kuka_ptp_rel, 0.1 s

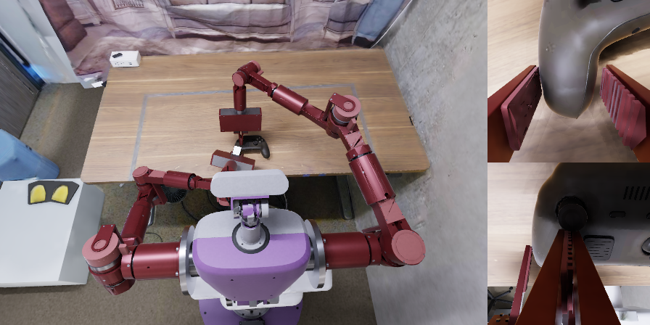R joints 26 104 -7 -36 113 100 52, 494 9 62, -24 1 -97, -2 -100 -1, 0. L joints 8 89 -9 -114 -25 109 -75, 449 30 24, 66 -11 -74, -29 -95 -11, 40. Camera -112 17 1037, 46 -1 -89, -5 -100 -1

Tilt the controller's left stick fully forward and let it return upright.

R: PTP_REL {A1 -0.04, A2 0.14, A3 0.02, A4 0.49, A5 -0.07, A6 0.08, A7 -0.26}
L: GRIP(0.0)
